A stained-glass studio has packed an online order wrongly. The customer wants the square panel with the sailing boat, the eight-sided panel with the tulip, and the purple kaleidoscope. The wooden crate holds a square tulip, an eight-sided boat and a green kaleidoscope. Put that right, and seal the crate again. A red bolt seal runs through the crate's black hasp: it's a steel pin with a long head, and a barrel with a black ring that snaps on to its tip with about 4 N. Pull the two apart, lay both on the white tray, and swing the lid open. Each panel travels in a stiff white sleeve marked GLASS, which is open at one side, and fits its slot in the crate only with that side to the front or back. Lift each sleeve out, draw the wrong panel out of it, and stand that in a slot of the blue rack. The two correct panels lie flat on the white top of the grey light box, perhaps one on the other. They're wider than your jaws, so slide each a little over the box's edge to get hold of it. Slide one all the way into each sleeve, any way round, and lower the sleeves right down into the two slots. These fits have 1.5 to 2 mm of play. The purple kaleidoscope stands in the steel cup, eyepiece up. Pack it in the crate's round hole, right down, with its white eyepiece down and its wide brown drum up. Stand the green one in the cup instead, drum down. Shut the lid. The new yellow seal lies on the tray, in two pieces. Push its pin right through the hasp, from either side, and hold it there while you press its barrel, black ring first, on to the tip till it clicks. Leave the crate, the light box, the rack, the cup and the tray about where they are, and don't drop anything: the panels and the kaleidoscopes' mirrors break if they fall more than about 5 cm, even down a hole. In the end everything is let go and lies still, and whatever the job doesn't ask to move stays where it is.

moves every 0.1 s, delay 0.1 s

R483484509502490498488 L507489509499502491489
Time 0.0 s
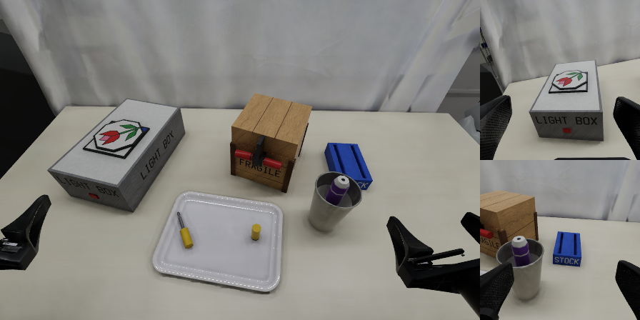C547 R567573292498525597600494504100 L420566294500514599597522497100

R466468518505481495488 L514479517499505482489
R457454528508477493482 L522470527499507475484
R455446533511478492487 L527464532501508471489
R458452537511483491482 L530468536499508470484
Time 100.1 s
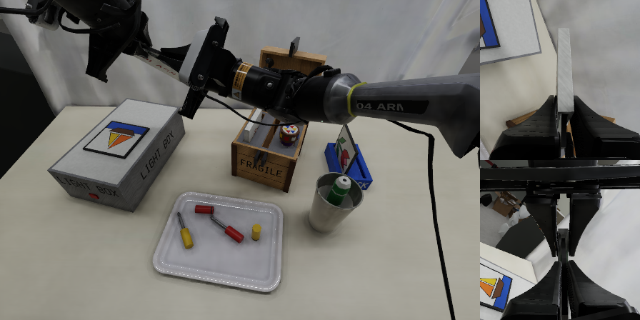C547 R465541348410494544537434566005 L458540353506571570538434565012

R501504505 L504501497
R501504504 L504501497
R501504504 L504501498
R501504504 L504501498
R501504504 L504501498
R501504504 L504501498
R501504504500501500521 L504501498
R501503504500501501521 L504501498
R502504504500501500516 L503501498
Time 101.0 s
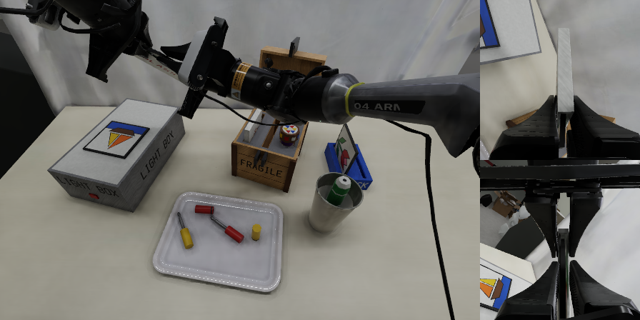C547 R465542348410493544537434566016 L459541352508572569538434565012

R502500501 L495500501
R502497500 L492499503
R501497499 L492499503
R501497499 L494499502
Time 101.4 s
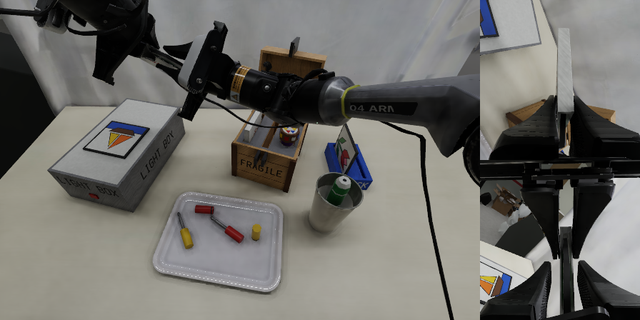C547 R465543349411494544537434566025 L461541351510572568538434565012

R522501492500501500500 L495499501
R543505485 L496500501
R561511494497506499500 L514501506502509508490
R568515507495510499500 L531503511503519515490
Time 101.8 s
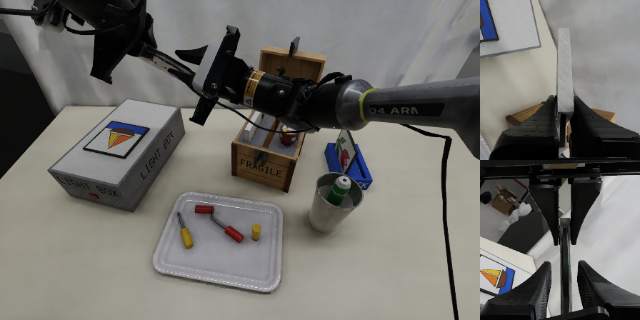C547 R472544347411495546538435566025 L460541352508572569539434564012

R569520515493514497500 L545504514504526521490
R569523516492515497500 L554507514504530523490
R569524511492515497500 L556508511505531523490
R570525508491515498500 L555509509505530523490
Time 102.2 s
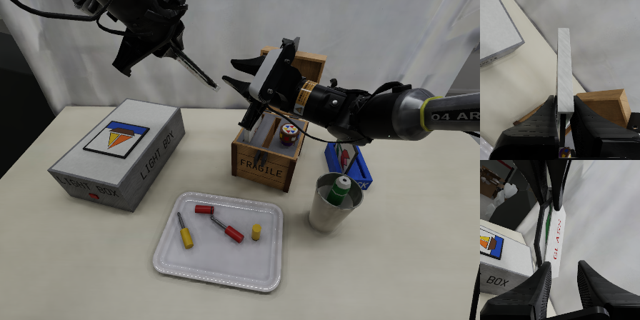C547 R496550352420501560547439564025 L473542356512571569567443547012

R569525503491515498500 L556510506506530523490
R567524500491515499500 L556511504507530523490
R565524494491515499500 L557512501508530523490
R563524491491515500500 L557513499508530523490
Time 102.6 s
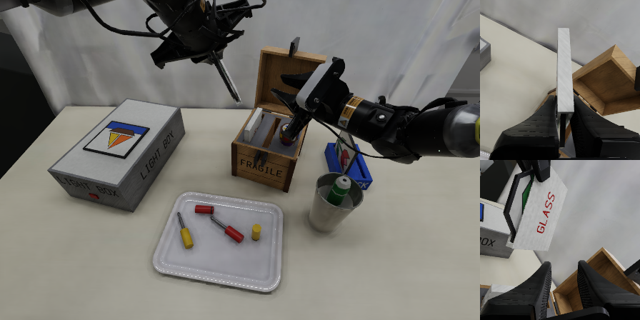C547 R519558354433509574558444559025 L490546358518571569590461517012

R561525486491515500500 L558513497509530522490
R560525483491516501500 L558514494509530522490
R539516487494510501500 L554516492509528520490
R518508492497505501500 L551519491509525518490
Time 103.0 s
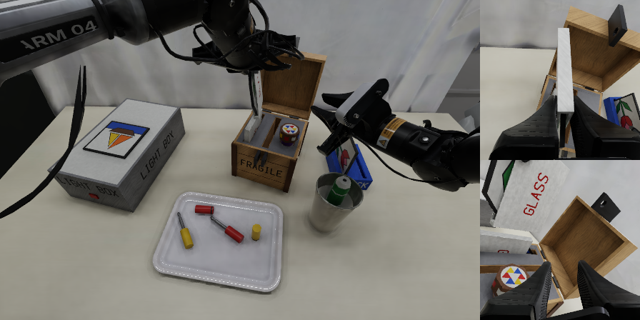C547 R540566350448517583568449553025 L507552357523570568597485483012

R504501496 L536525493506517512490
R500500497 L524529496504510506490
R499500497 L513520499502505502490
R499500497 L508511499
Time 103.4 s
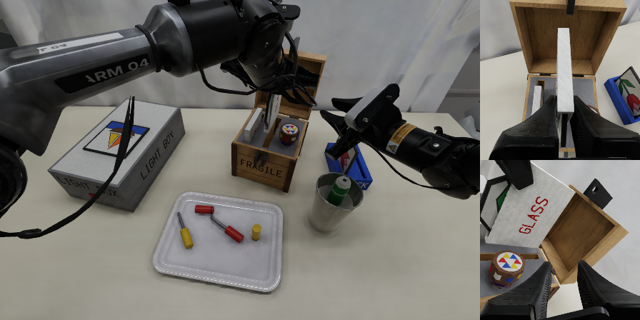C547 R543567350450518585569450552025 L517561355526570567593501464012

R498500497 L506504499
R499500498 L506501498
L506501498
L506501498
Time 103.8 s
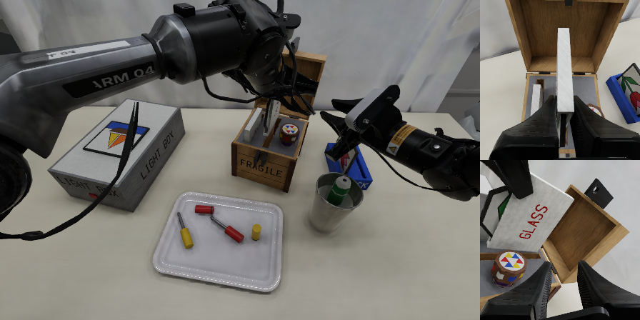C547 R543567349450518585570450552025 L517562356526569567593501463012

L505501498
L504501498
L502501499
L501502499
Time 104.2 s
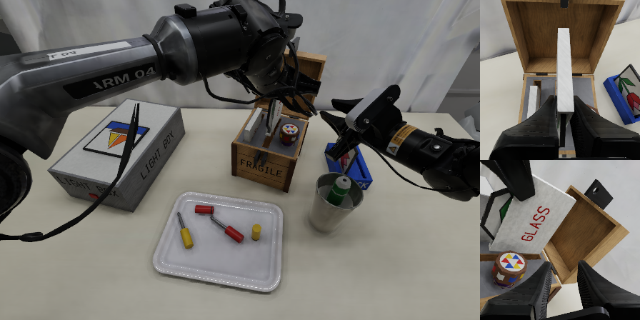C547 R543567349450518585570451552025 L518562355527569567593500463012

hold
hold
hold
hold
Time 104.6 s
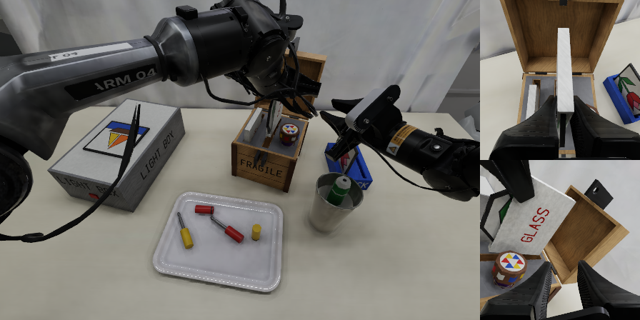C547 R543567349450518585570451552025 L518562355527569567593500463012

hold
L500502501
L500504501501500499490
L500503501
L500501501
L499497501
L499496501
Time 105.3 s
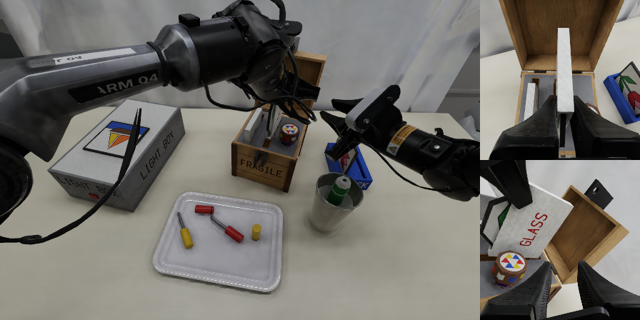C547 R543567349450518585570451552025 L519564355527569567593500463012

L499499501
L499503501
L499504501
L500505502
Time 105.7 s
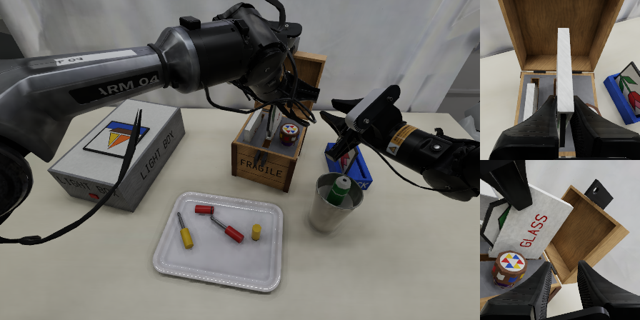C547 R543567349450518585570451552025 L519565355527569567593500462012

L500505503
L500505502
L501505504
L502506507
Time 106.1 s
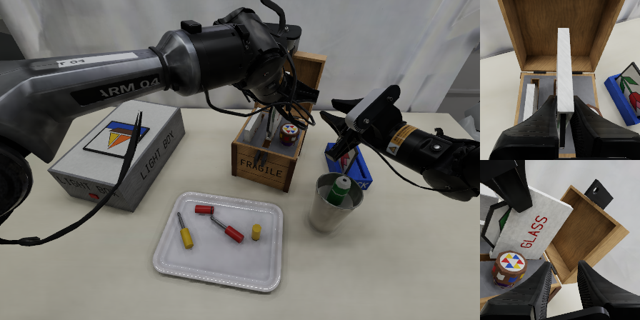C547 R543567349450518585570451552025 L519565356528568568593500462012

L502506507
L502509506
L501511504
L501507504
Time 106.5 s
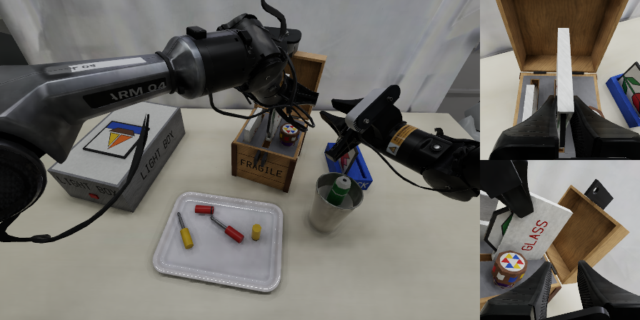C547 R543567349450518585570451552025 L519568357527568568593500463012

L500506503
L500509502
L500509501
L500510501
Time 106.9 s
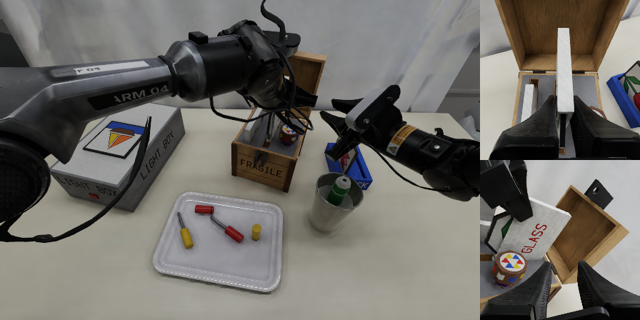C547 R543567349450518585570451552025 L519569357527568568593500463012

L500510500
L500509500
L500509500501499500490
L499509499
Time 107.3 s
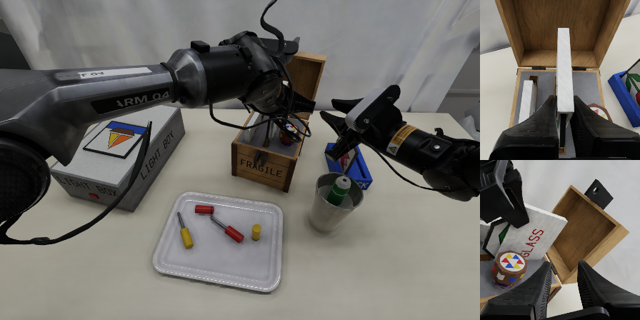C547 R543567349450518585570451552025 L519572357527568568593500463012

L499508499
L499504500
hold
hold
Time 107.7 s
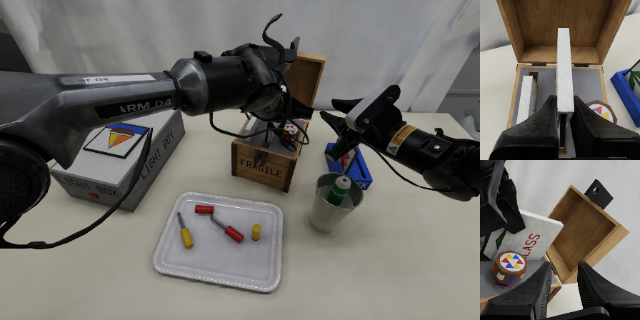C547 R543567349450518585570451552025 L519575357527568568593500463012

hold
L499508498503500499490
L499516496505500498490
L499524495504500498490
L499525497504500498490
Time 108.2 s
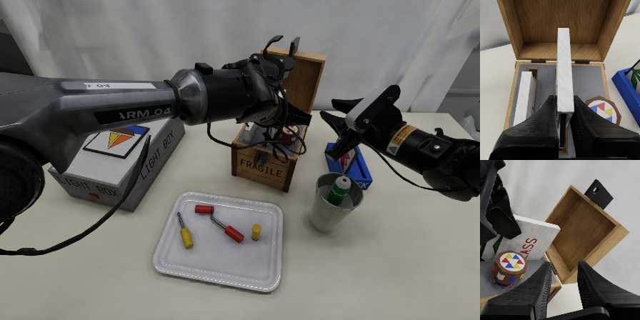C547 R543567349450518585570451552025 L518579356527566570593501463012

L500523499
L500523500
L500522501
L500521500
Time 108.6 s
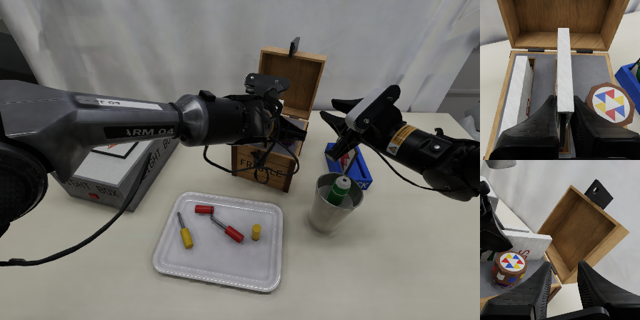C547 R543567349450518585570451552025 L518586355529563572593500463012

L499514500
L499508500
L499504500499500501514
L499503500499500501509
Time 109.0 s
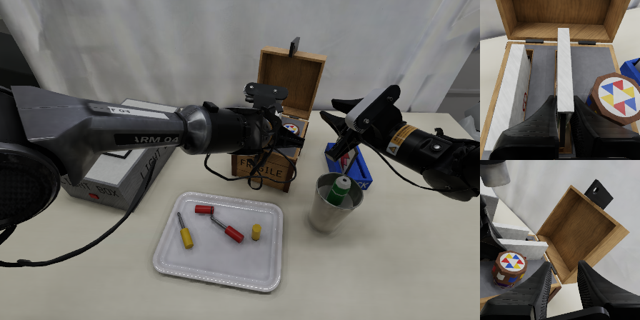C547 R543567349450518585570451552025 L518589355529562572593499463013

L499503500499500501506
L498503500
L498503501
L498502501
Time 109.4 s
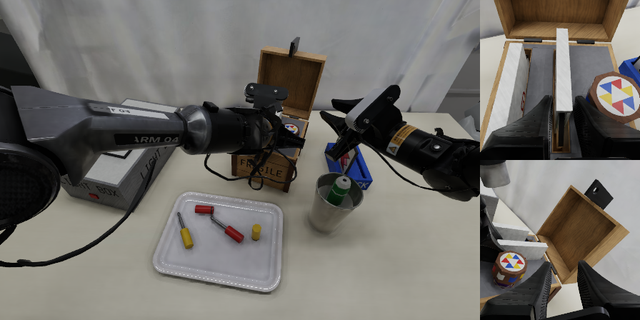C547 R543567349450518585570451552025 L519589355530563572593499462021

L491489487
L483475472500498501500
L464469485500493504509
L450467504500489507509
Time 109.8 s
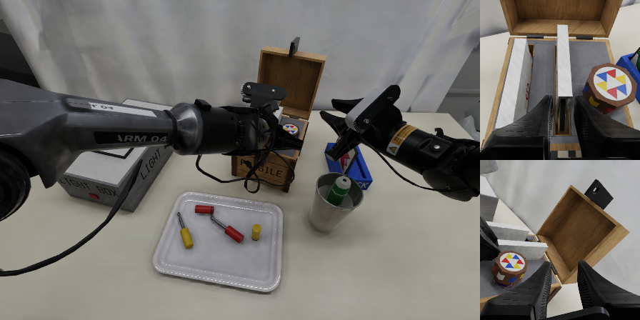C547 R543567349450518585570451552025 L516586351529563571593500462023

L436473522498485509515
L424479531496483511511
L423480529494484511516
L426479524492486510512
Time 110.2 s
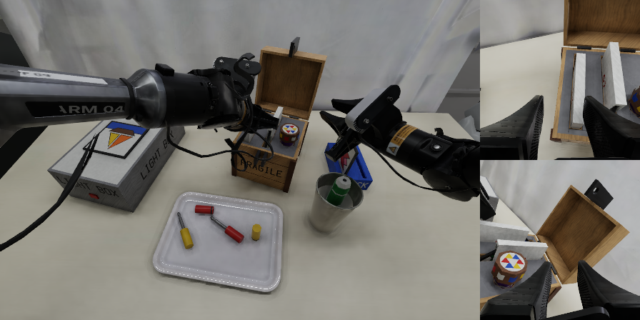C547 R543567349450518585570451552025 L498578357513567573597508476041

L431479516490488509517
L434480510489490508511
L439482503488494506515
L443483498487496504510
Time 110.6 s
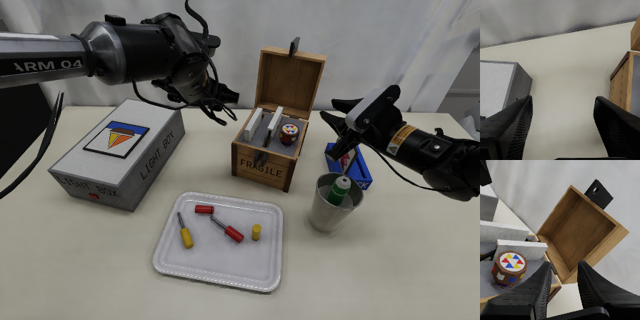C547 R543567349450518585570451552025 L476572363497575566598516487062

L448486495487499501505
L451488493487501500500
L452493491487503498500
L453496490487505497500
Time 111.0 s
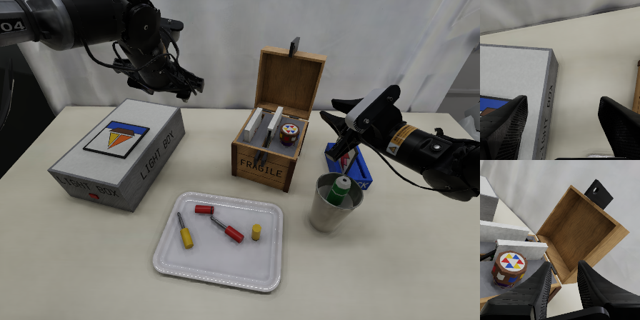C547 R543567349450518585570451552025 L459568362494584554598516486069

L454501489488506495500
L454506489488507494500
L453515488489508491500
L452523487490508490500
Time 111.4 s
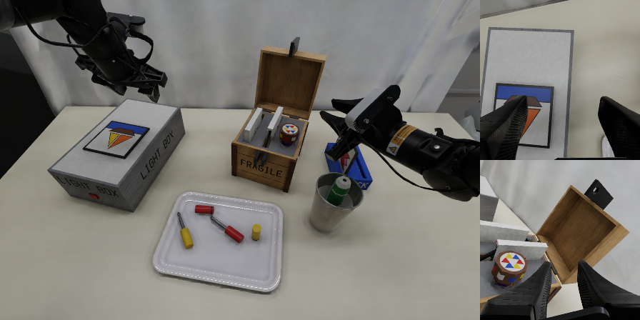C547 R543567349450518585570451552025 L444569360502590543597508478069

L449529486494506488500
L447530488498504486500
L443527490504501486500
L440523491509498487500
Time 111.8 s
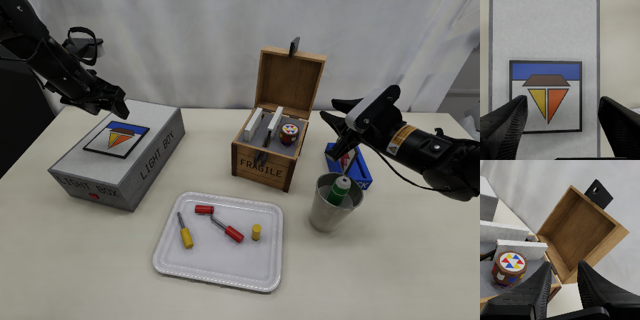C547 R543567349450518585570451552025 L426579356518592534596492473069

L460513494508497492500
L480504498505498496500
L496498500503499498500
L501497499
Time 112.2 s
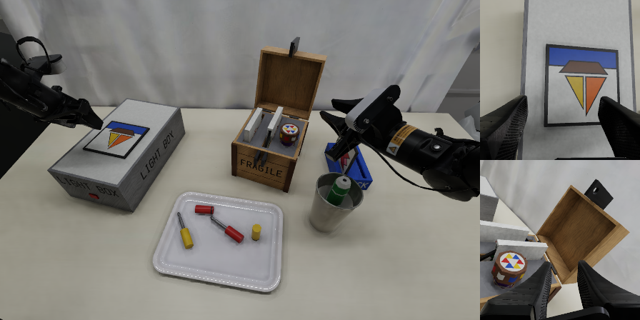C547 R543567349450518585570451552025 L413584354525588540595484475069

L500498499
hold
hold
hold
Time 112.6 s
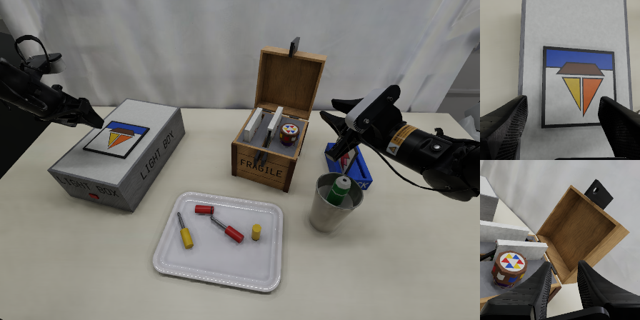C547 R543567349450518585570451552025 L414583354526587541595484474069

hold
hold
hold
L504513509
L509525518
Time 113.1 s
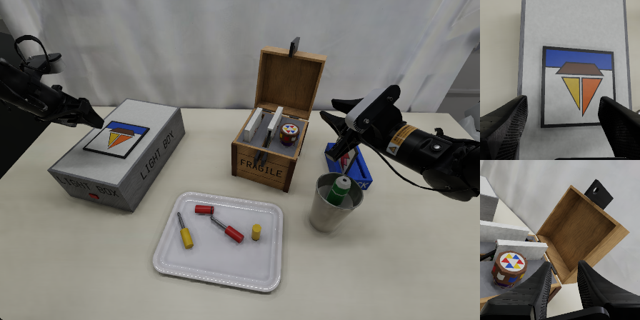C547 R543567349450518585570451552025 L414583354526587542595484474069

L509533518
L510535514
L507527508
L504521504
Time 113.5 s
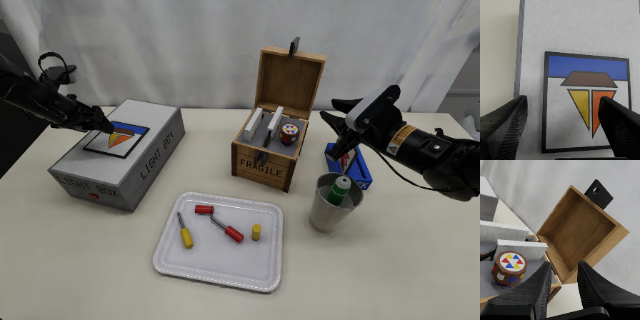C547 R543567349450518585570451552025 L415592358525587542596484475069

L504514501
L504510500
L504507500
L504506500
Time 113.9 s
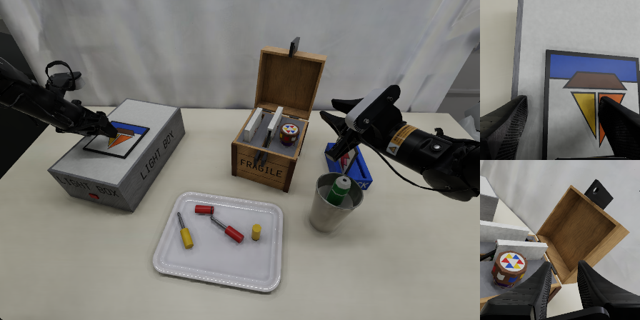C547 R543567349450518585570451552025 L415595359525587543596485475069

L509505498
L514505497
L520505495
L524503494
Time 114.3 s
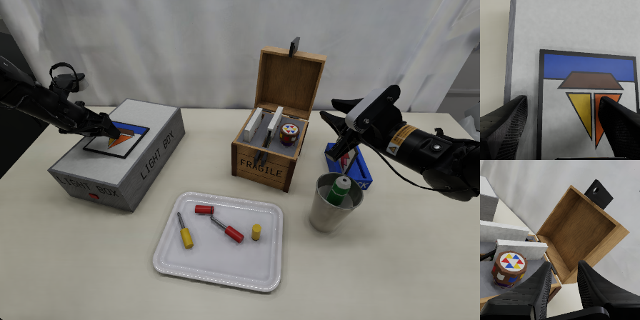C547 R543567349450518585570451552025 L418595359525587543595485474069

L529503492
L531503491
L532503490
L531503489
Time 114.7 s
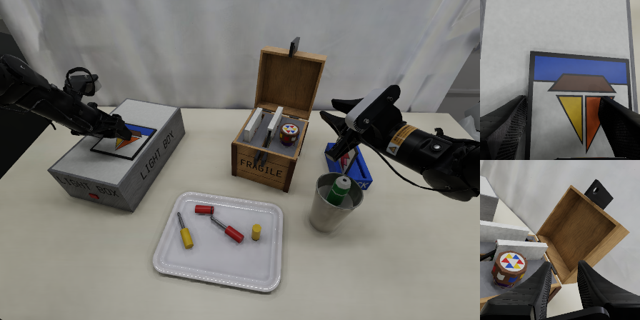C547 R543567349450518585570451552025 L426595358525587543595485474069

L527503490
L522503491
L516503493
L512503494
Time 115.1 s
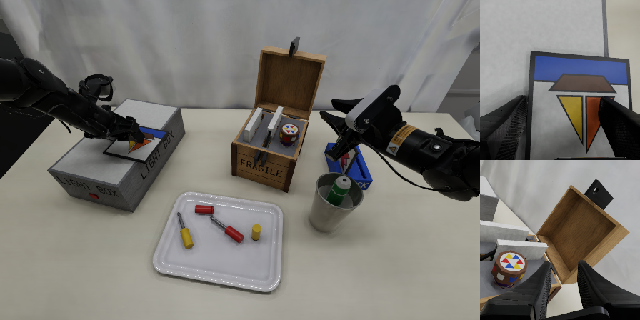C547 R543567349450518585570451552025 L433595356525587543595485474069

L508503495
L506503496
L502493496
L500483496
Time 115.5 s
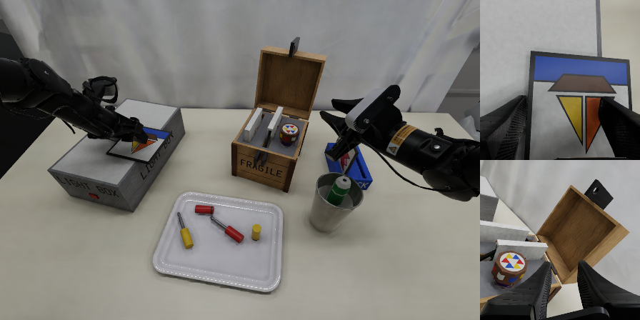C547 R543567349450518585570451552025 L435595355525587543596485475069

L502473496
L503464498
L507459498
L513458496
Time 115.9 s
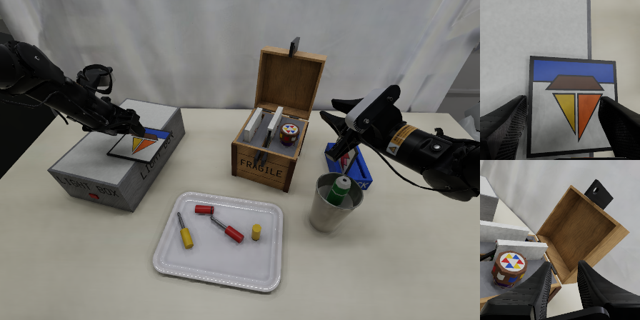C547 R543567349450518585570451552025 L435588354525587542596484475069

L512471496
L507484497
L502494498
L501497499
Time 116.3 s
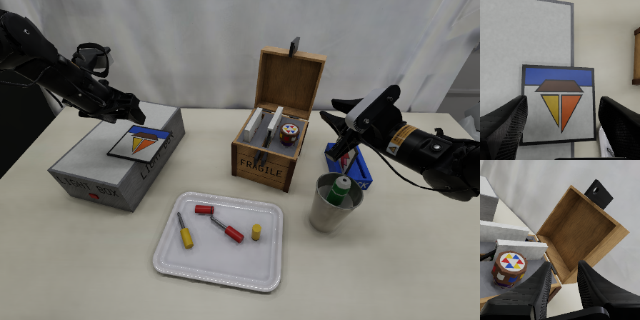C547 R543567349450518585570451552025 L438580354525587542595484475069

L501496499
L501496499
L501497500
L501497500
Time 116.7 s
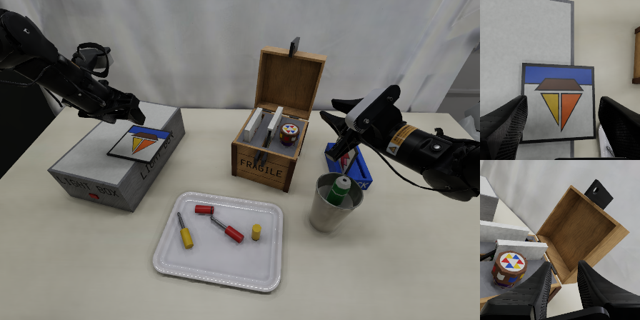C547 R543567349450518585570451552025 L438580353525588541596485475069

L500498500
hold
hold
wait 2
L522497502500501503475
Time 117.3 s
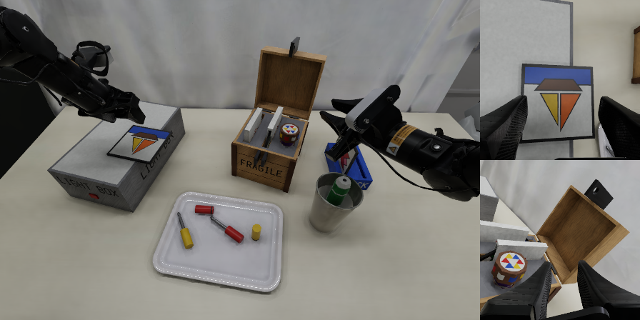C547 R543567349450518585570451552025 L438579353525587541595485475069

L544494503499502506475
L560492503501502508470
L564494502502501508482
L561500501504500507491
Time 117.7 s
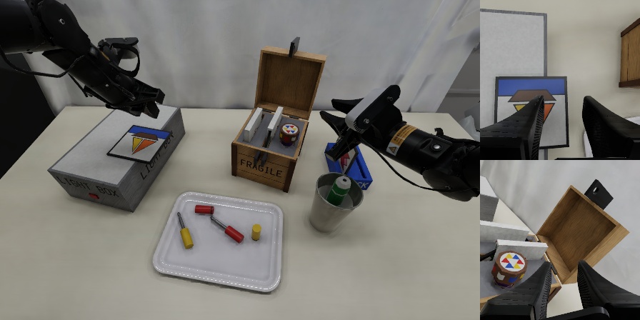C547 R543567349450518585570451552025 L452575354521588543595491471033

L560502500505499505500
L558506499507500504500
L559508501509500502500
L561509499510502500500
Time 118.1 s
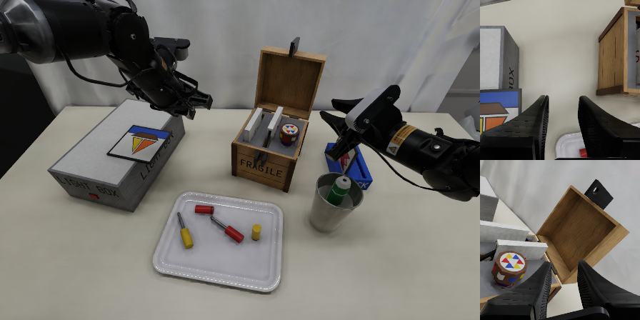C547 R543567349450518585570451552025 L473575353516587548595499470029

L564510496511503498500
L568510489511505496500
L571509485511507494500
L549506489507505495500
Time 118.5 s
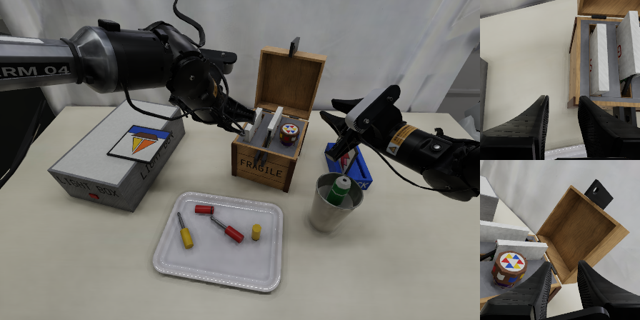C547 R543567349450518585570451552025 L497578349520579557594502465029

L526505496504503497500
L509504501
L501503504
L501503504
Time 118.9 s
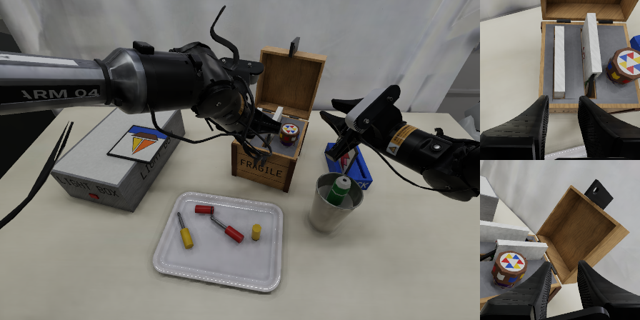C547 R543567349450518585570451552025 L503578346523577559593501462029

L501503504
L501503503
L500502502
L500501502
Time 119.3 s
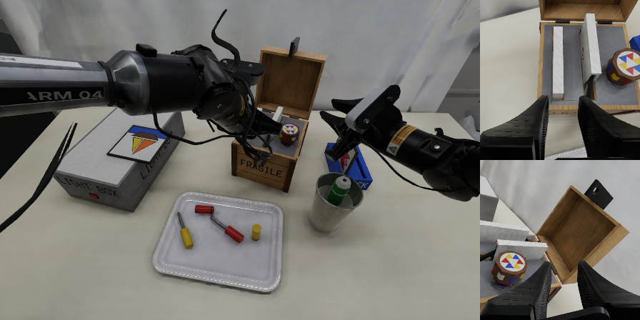C547 R543567349450518585570451552025 L504579347524577559592500462029

hold
hold
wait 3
L501508507
L503515514
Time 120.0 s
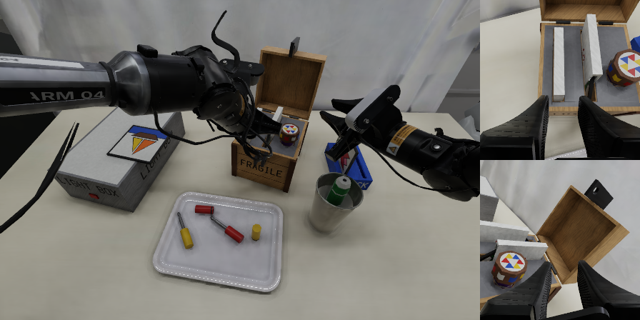C547 R543567349450518585570451552025 L504579347524577559593500462029

L504521518
L504522519500499500500
L505518515
L505513512
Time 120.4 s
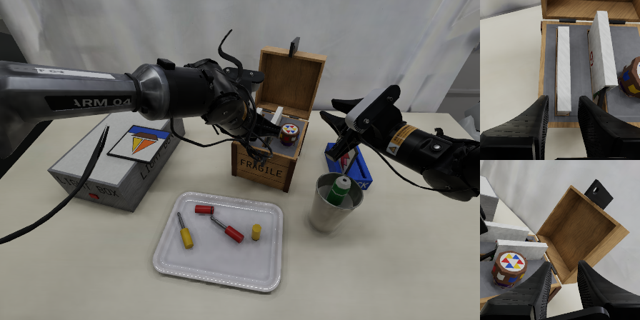C547 R543567349450518585570451552025 L505586353523577559593500463029

L504507507
L502503504
hold
hold
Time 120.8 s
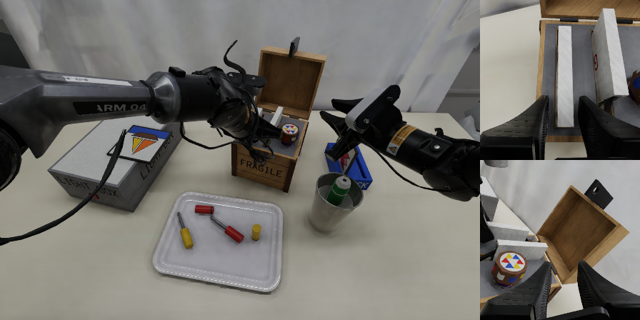C547 R543567349450518585570451552025 L506589355523577560593500463029

L500500500500501500472
L500500500500501500472
L500500500500500500486
L500500499500500500489
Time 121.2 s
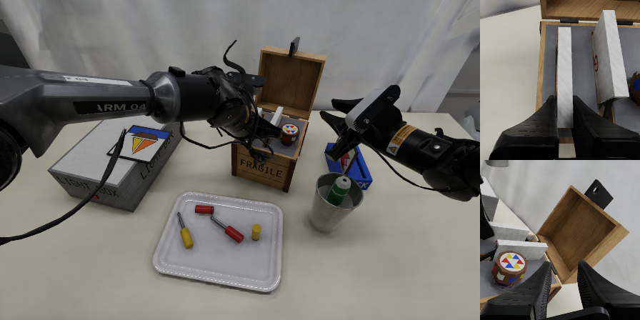C547 R543567349450518585570451552025 L506589355524577560593500463012

L500500499500500500489
L500500499500501500489
L500491499
L500482499
L499467499
L498453499
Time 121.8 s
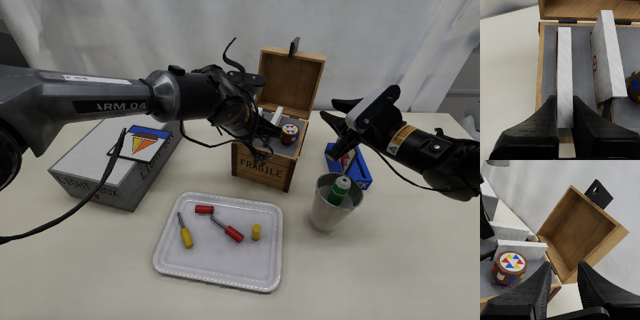C547 R543567349450518585570451552025 L506588355524577559593500462012

L498442498
L498439497
R494488505496504507500 L497441496502501500490
R488477510492508514500 L497444495503503500490
